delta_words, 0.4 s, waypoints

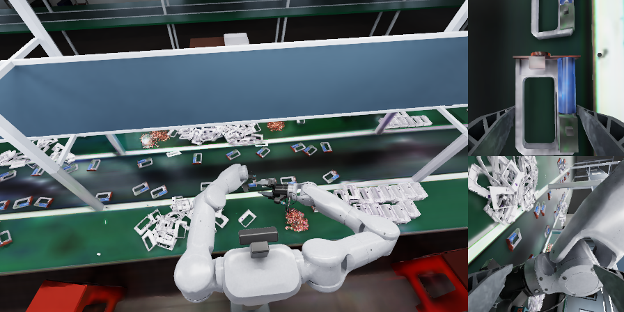R 106 965 553, -93 24 29, -23 -97 7, 82. L 55 1177 716, 23 91 35, 9 33 -94, 63. Camera 1224, -2 78 62, 100 2 0

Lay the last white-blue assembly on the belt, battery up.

R open 1 L right 1 away 1 tipaway 1 close 14
